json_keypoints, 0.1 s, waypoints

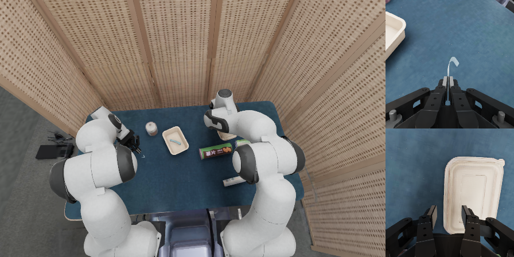R 633 -196 81, 1 -5 -100, 35 -94 5, 39. L 449 312 97, -34 -46 -82, -80 60 0, 2. Camera 61 -6 1108, 47 -1 -88, -2 -100 0
{"right": {"points": [631.7, -189.7, 200.5, 623.2, -168.0, 79.1, 643.7, -223.6, 82.2]}, "left": {"points": [490.6, 367.1, 195.5, 440.6, 318.9, 97.0, 458.2, 305.6, 97.1]}}

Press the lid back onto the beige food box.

{"right": {"points": [630.2, -192.5, 172.1, 622.6, -171.3, 50.6, 643.8, -226.4, 54.0]}, "left": {"points": [491.3, 367.0, 195.4, 441.6, 318.4, 97.1, 457.5, 306.2, 97.1]}}
